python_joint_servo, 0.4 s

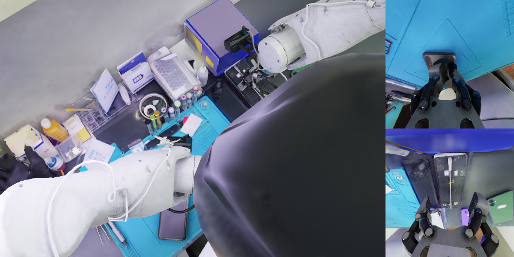R joints -130 48 97 -111 54 22 17, 377 -342 60, 20 -1 -98, -5 -100 0, 96. L joints -24 -91 46 -107 -54 33 -25, 259 18 28, 0 -1 -100, -67 -74 1, 0. Camera 159 64 906, 24 -19 -95, -63 -78 0
right.servo_j([-2.274, 0.842, 1.687, -1.937, 0.941, 0.382, 0.292])
right.gripper.move(0.096)
left.servo_j([-0.415, -1.596, 0.799, -1.863, -0.935, 0.568, -0.431])
left.gripper.move(0.000)

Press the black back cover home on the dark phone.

left.servo_j([-0.397, -1.601, 0.809, -1.857, -0.928, 0.569, -0.416])
